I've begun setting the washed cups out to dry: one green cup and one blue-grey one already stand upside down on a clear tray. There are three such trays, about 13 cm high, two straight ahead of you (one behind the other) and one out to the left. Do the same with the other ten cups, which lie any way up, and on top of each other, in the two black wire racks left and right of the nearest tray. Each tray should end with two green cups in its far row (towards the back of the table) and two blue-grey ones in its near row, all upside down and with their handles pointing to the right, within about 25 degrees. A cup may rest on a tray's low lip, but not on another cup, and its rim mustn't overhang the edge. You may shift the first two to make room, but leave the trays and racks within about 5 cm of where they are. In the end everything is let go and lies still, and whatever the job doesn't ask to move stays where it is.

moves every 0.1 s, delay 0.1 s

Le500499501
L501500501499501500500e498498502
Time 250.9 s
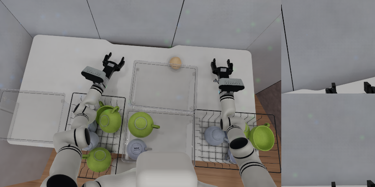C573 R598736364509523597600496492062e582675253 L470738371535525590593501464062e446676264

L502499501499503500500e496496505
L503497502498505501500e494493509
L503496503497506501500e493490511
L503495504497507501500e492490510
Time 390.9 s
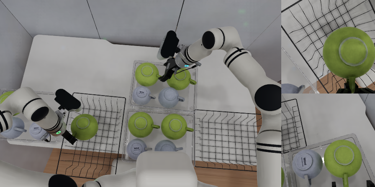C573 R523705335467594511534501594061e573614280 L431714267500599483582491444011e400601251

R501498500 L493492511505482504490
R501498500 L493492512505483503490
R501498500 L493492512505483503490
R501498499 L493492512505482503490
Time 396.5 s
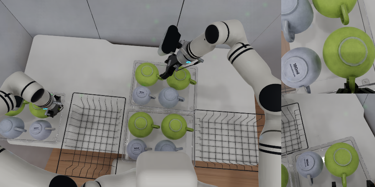C573 R523698335468594511534501594061e573610279 L411724299489599503524499597011e403606261

L501501500500500500514
L500500500500500500513
L501500500500500500510
hold
hold
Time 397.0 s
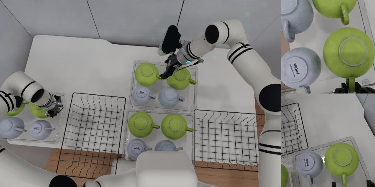C573 R523698335468594511534501594061e573610279 L411724299488599503523499597022e403605260

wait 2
L501486500
L500472500
L498461502
L499457502
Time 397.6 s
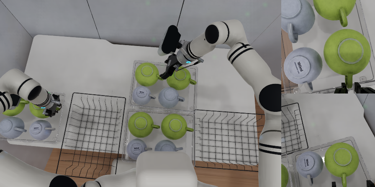C573 R523698335468594511534501594061e573610279 L411717298489599503524500597022e403601258

L499454502501500501540
L499453502501500500540
L499471502501500500527
L498490503501499501509
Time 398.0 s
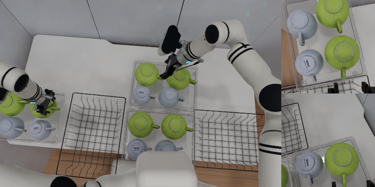C573 R523698335468594511534501594061e573610279 L411700298489599503524500597057e405592252

hold
hold
hold
hold
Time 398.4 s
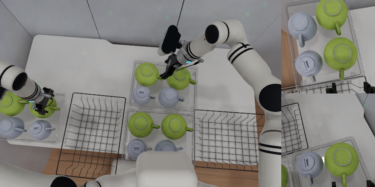C573 R523698335468594511534501594061e573610279 L411699299488599503524500597061e405591252

hold
hold
hold
hold
